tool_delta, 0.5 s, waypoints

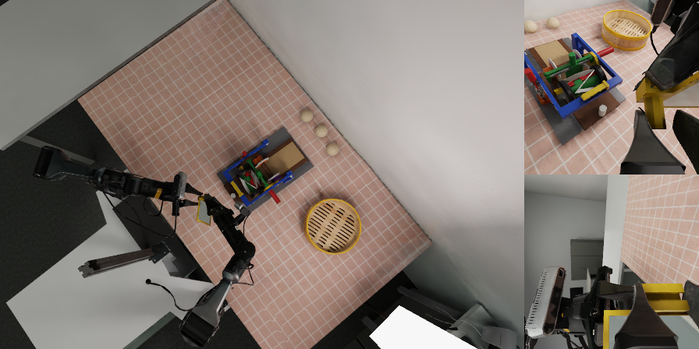R -174 1152 82, -56 28 78, 24 96 -16, 40. L -218 1156 85, 82 55 -15, -9 -15 -99, 29. Camera 1400, 0 99 14, 100 0 0

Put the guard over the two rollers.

R500500500500500500460 L498498508501499499501
